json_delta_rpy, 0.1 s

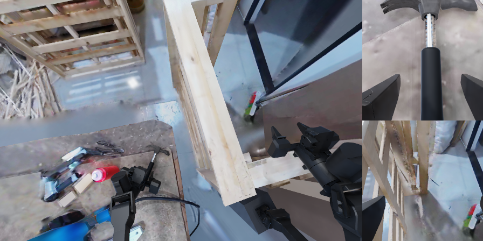R 346 -379 348, 81 -23 -54, -29 -96 -1, 86. L 422 154 52, 38 -42 -83, -71 -70 3, 56. Camera 400 -22 856, 22 -10 -97, -42 -91 0

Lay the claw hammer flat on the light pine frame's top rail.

{"left": {"position": {"x": 0.0, "y": 0.0, "z": -5.6}}}
